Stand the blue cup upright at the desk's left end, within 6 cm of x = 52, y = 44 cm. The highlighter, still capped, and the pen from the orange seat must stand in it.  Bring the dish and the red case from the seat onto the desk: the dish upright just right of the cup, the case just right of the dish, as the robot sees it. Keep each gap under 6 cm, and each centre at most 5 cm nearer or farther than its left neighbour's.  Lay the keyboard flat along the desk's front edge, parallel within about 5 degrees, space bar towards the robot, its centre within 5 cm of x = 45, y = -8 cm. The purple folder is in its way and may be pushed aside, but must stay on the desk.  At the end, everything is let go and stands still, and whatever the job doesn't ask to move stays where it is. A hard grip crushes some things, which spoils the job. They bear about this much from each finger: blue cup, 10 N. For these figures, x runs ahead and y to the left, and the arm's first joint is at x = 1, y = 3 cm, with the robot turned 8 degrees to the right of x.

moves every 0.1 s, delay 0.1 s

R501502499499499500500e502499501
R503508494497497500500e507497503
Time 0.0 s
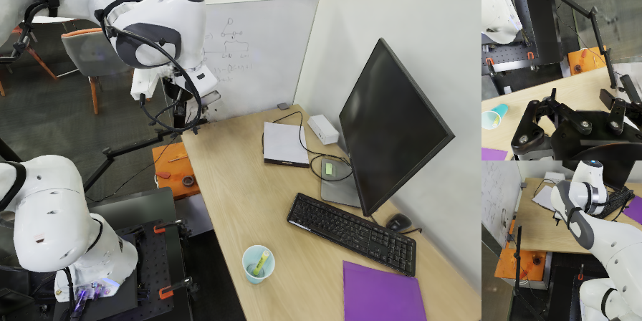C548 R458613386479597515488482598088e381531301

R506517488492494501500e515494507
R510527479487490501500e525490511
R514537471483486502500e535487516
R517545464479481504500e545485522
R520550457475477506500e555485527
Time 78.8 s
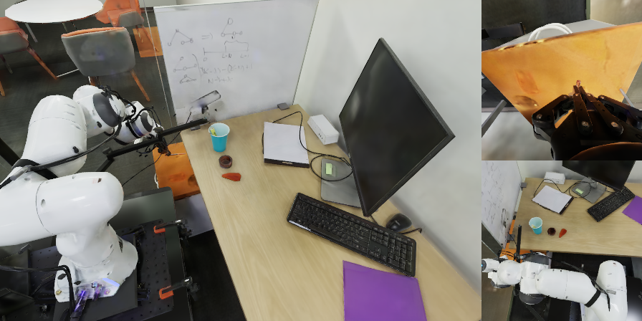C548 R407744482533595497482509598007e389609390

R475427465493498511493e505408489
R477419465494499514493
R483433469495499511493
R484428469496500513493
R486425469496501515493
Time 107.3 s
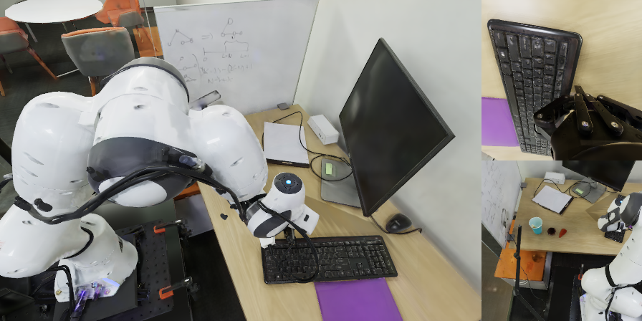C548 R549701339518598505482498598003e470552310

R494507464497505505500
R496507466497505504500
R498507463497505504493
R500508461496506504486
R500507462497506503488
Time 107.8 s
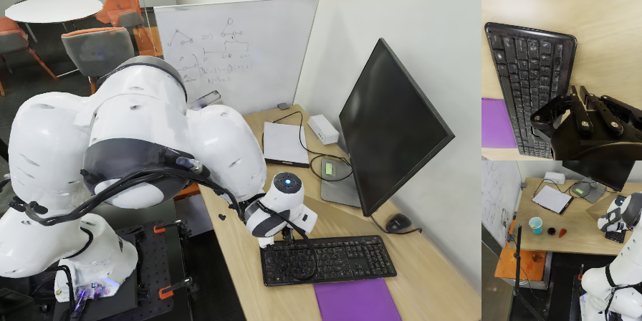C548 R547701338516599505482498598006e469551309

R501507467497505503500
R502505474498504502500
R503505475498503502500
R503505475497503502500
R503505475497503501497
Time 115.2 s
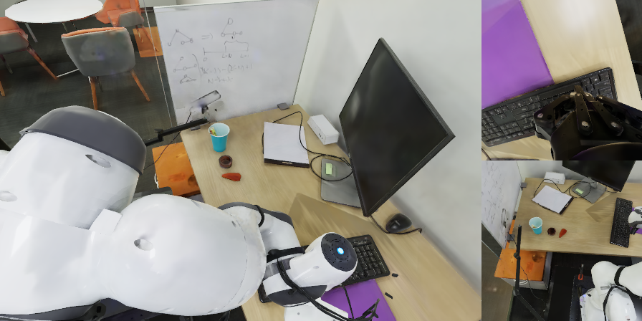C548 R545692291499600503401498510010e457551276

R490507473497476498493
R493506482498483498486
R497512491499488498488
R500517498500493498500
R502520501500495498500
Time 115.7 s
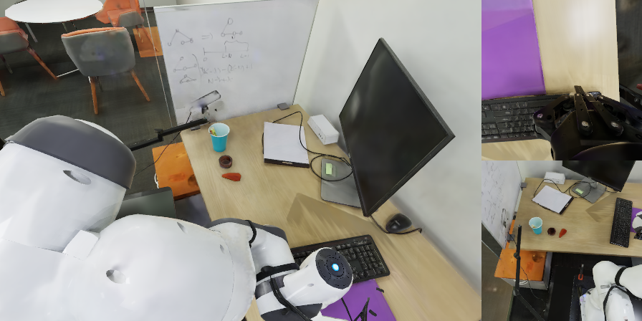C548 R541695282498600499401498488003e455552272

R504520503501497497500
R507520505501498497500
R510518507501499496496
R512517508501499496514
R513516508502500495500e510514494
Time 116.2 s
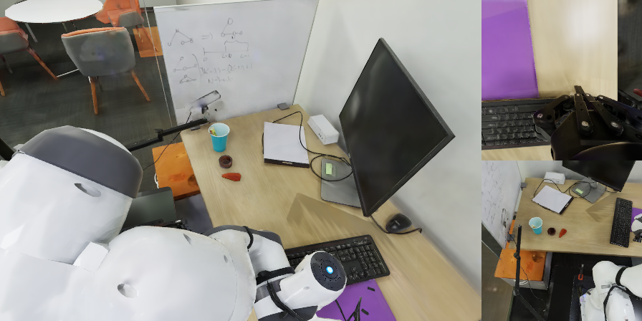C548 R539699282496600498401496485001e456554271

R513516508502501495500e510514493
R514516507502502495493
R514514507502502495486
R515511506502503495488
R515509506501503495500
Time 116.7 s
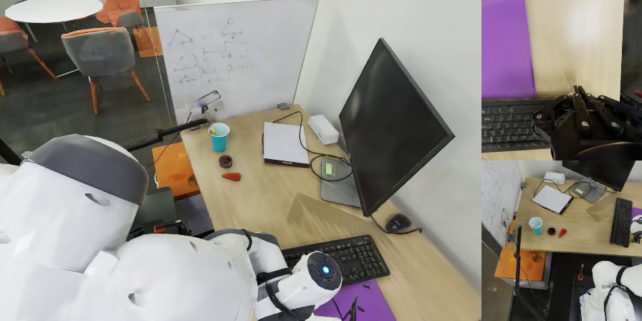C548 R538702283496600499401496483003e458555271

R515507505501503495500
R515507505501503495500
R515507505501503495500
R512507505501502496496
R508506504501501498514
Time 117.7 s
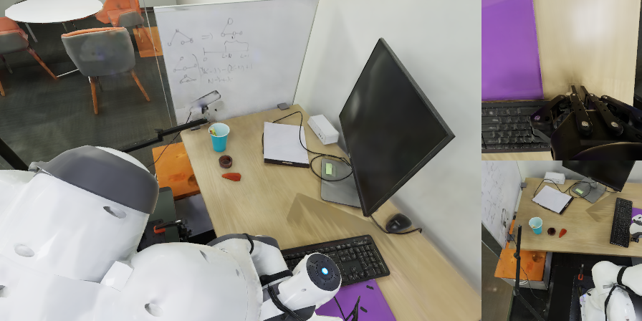C548 R542704284500600500401500486007e460558270

R498498500
R498498500
R498498500
R498498500
R498498500
R498498500
R498498500
R498498500
R498498500
R498498500
R498498500
R498499500
R498499500
R498499501
hold
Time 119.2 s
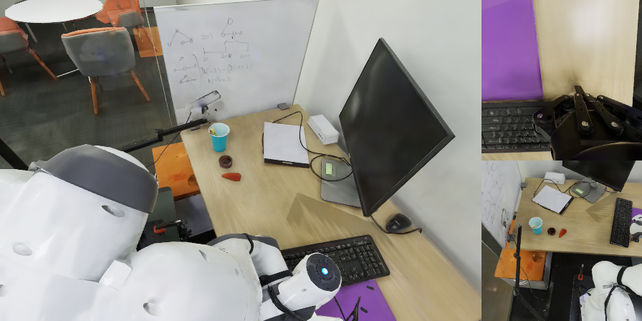C548 R542704284500600500401500486003e459558270

hold
hold
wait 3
R498501503500499500496
R495501506500497500514
R493501509
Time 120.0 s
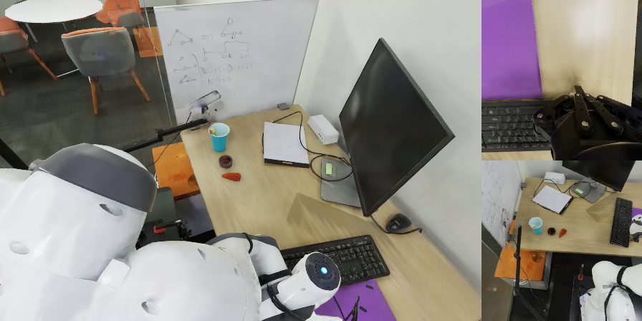C548 R541704285500600500401500485006e459557270

R492500510500498500500
R492499511500500500493
R491498512499503500486
R490498516499505500488
R489498521500506499500
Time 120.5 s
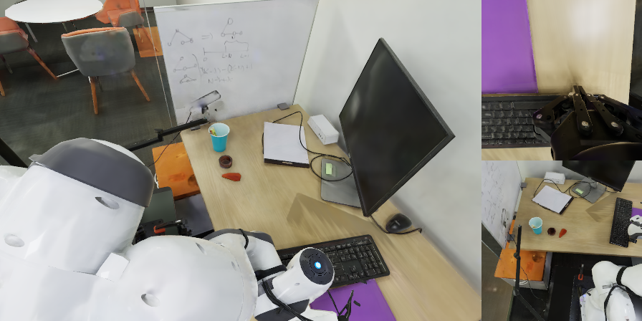C548 R538703289500600501401500487003e459555272

R488499526500507499500
R486499529499508500500
R485500531499508500500
R485501532499508500496
R486501532499508500514
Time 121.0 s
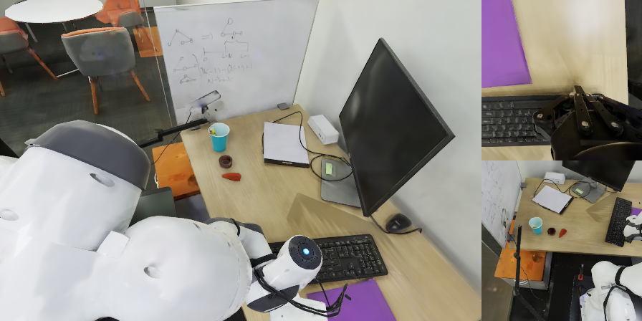C548 R533703298500600501400500497002e458553275

R486502531499509500500
R488502529498509500500
R488502527498509500493
R489502527498508500486
R490502528498508500488
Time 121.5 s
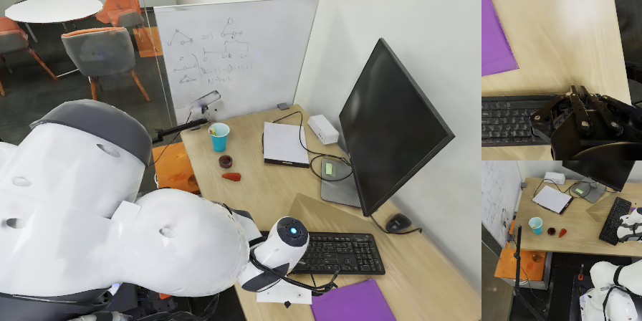C548 R529703307499600501400499507007e459551280

R492502529499508499500
R493502530499509499500
R494503530499509499500
R495503530498509499500
R496503530498508499496
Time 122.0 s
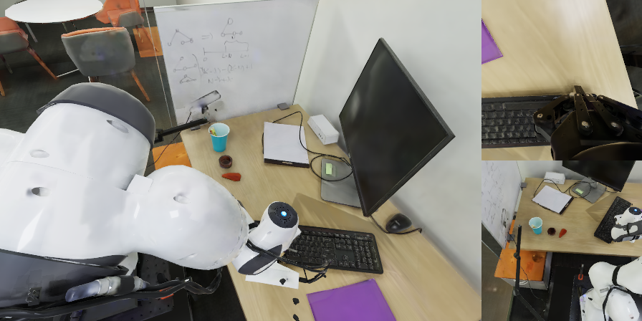C548 R525703317499600501402499517003e460549285

R496502530498508499514
R497502530499508499500
R498502530499508499500
R498503530499508499493
R499503530499509499486
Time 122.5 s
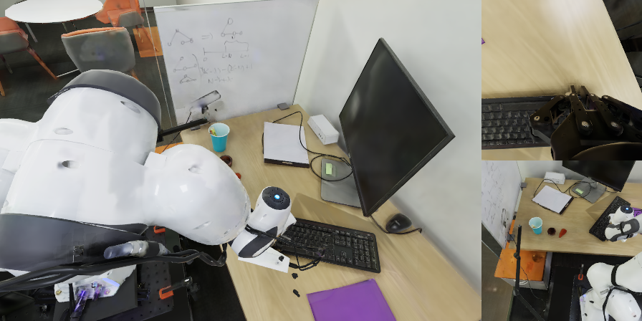C548 R523703328499600501404499527016e462549291

R500504531499509499488
R502503531499509499500
R503503531499509499500
R504503531499509499500
R506504531499509499500
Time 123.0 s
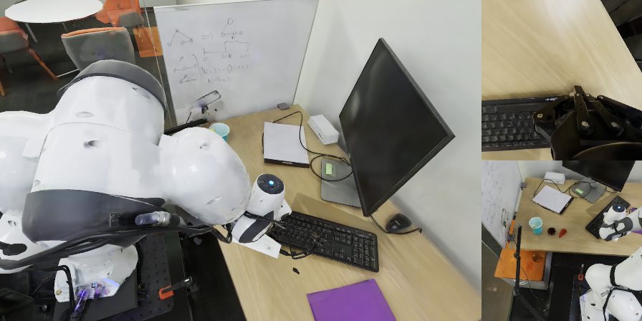C548 R521704338499600501407499538003e464548297

R508504532499509499496
R510504533499509499514
R510505534499509499500
R512506534499509500500
R511507534500509500493
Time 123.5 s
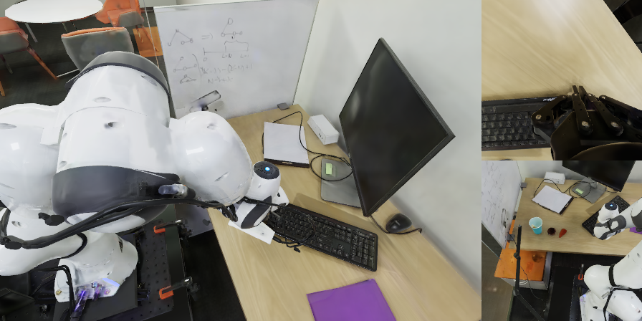C548 R521703348501600500412500547018e466549302

R512508534500509501486
R512509534500509501488
R514509534499510501500
R515510533499510501500
R515510534498510501500
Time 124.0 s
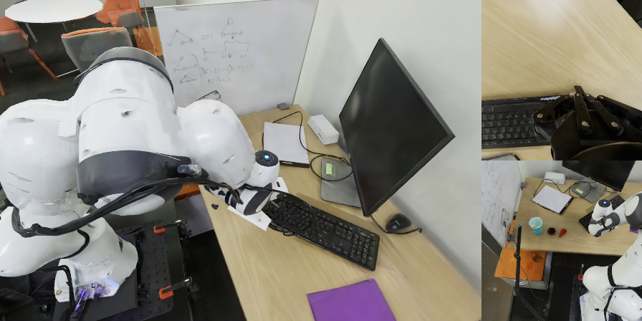C548 R523702360501600502418500557003e467550308

R515510533498509501500
R513510524498507501496
R513510522498506502514
R512510520498506502500
R513510520498506502500
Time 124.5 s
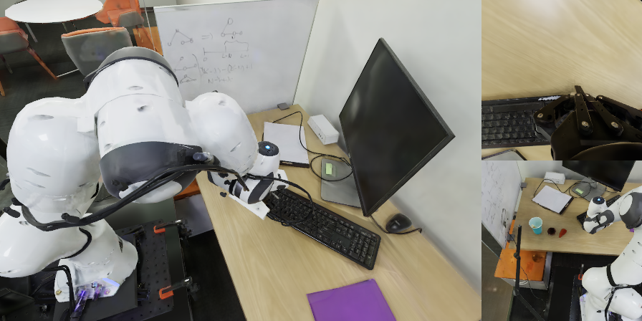C548 R525702367501600502422500563010e469551312

R511510517498505502493
R509510516498504502486
R509510515498504502488
R510509514497504501500
R511509514497504501500
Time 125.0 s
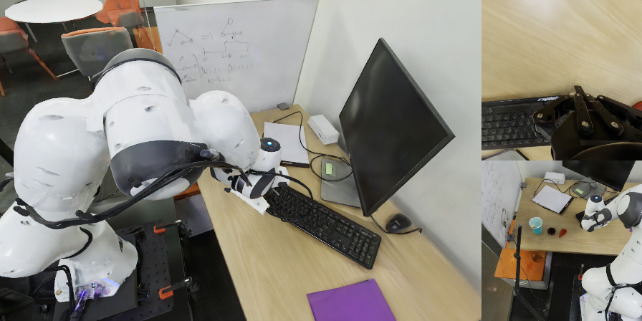C548 R526702371501600502425499566003e470553314

R511509515497504501500
R511509514498504501500
R510509511498503502496
R508510508498502502514
R508510506498501502500
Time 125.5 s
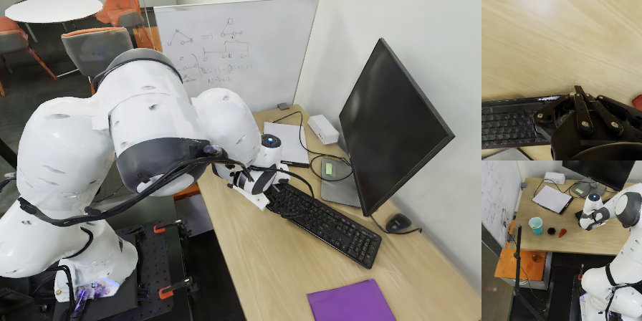C548 R527702374501600502427500568006e471553315

R507509505497501502500
R506509504497501502493
R505509504497501502486
R505509504498501501488
R505507502
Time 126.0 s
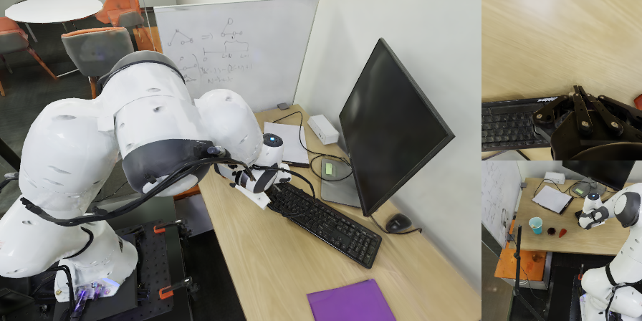C548 R528704376500600500427500569003e472555316

R504504501
R502501499
hold
R500498499
R500498499
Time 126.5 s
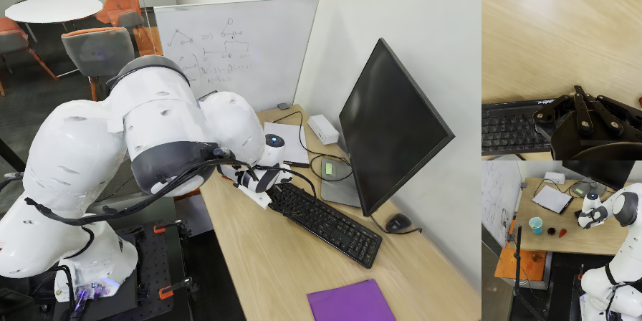C548 R529705376500600500428500569003e473556317

R500498499
R500498499
R500498499
R500498499
R500498499
R500498499
R500498499
R500498499
R500498499
R500498499
R500498499
R500498499
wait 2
R498500499
R498501499
R498501499
R496486494
R495472488
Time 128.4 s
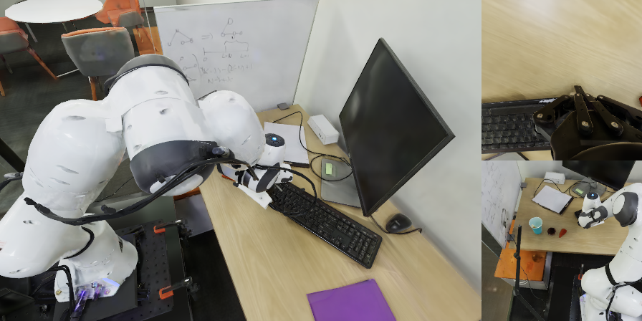C548 R529704376500600500428500569003e472555316

R511460482503503498496
R527453477506505497514
R537463474507506497500
R539476474508505497500
R538488478509505497493
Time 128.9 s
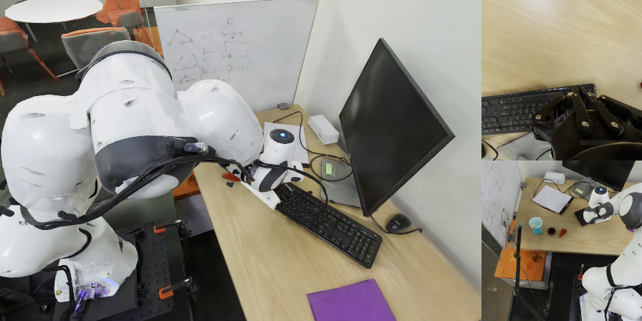C548 R539690366507600503433502574017e467549311

R529496490509503498486
R532499492509504497488
R536502493510505497500
R542503491512506496500
R537505493510504497500
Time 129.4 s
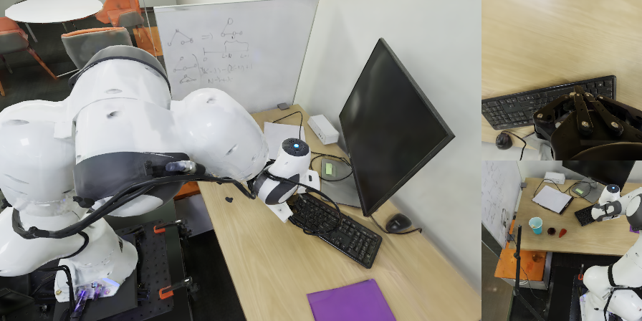C548 R550687358513599509439500580003e467549305

R539507490511504496500
R541508489511505495496
R545507486512506494514
R538508490510505495500
R540508487509505495500
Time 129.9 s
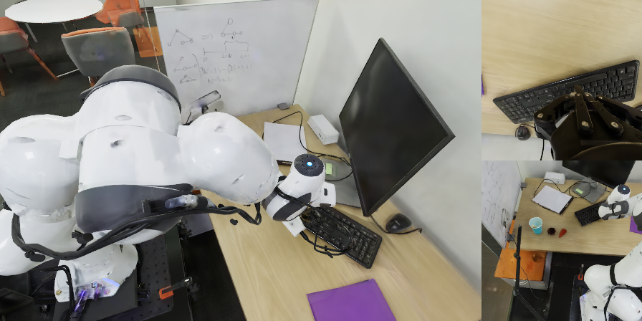C548 R564687350521596517446497584014e470554298

R542508486509505494493
R547508483510506493486
R539508487509505495488
R540510485509505494500
R543510484509506493500
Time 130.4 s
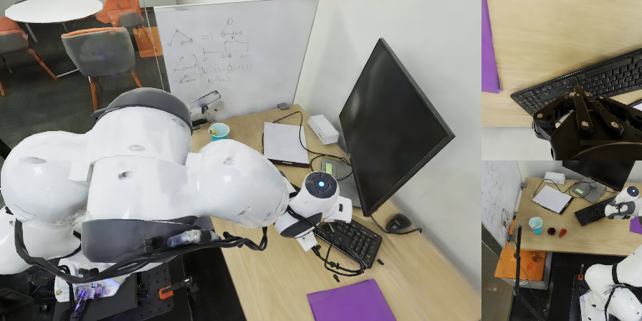C548 R575686343529593521453495588003e472558294

R547509481509507492500
R540509485508505494500
R541510483508505494496
R544510483508506493514
R549510480508507492500
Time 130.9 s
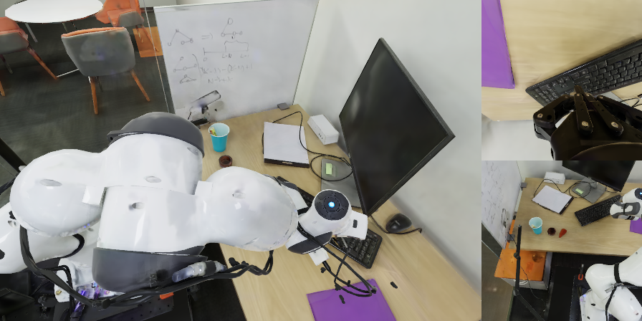C548 R587686335538589524460492591002e475565289

R541510485507505493500
R542512484507505493493
R544513482507506493486
R549512479507506492488
R542512483506505494500
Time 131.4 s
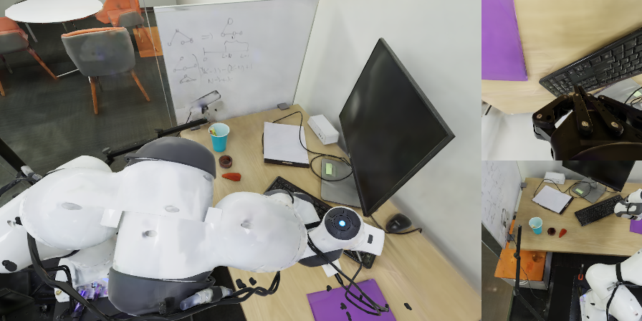C548 R600686328547584526466490594003e479572286

R544513484506505494500
R547514485506505494500
R552514484506505493500
R544515488505504494496
R545519490504503496514
